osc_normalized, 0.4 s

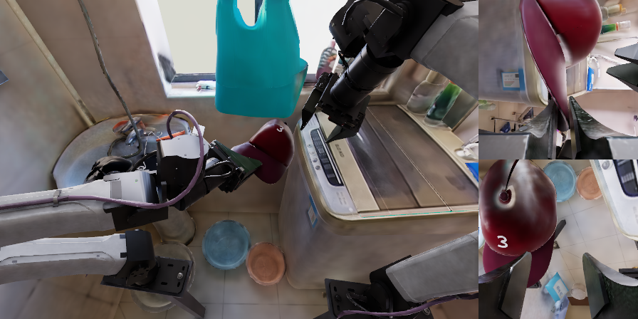R 277 -115 740, 42 15 -89, -31 -90 -30, 60. L 203 24 688, 83 -50 -26, 4 -41 91, 12. Camera -107 5 1034, 68 11 -73, 13 -99 -3

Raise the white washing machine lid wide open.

[-0.096, -0.242, -0.235, -0.365, 0.008, 0.207, -0.38, 0.088, 0.081, -0.006, 0.139, -0.001, -0.272, 1.00]
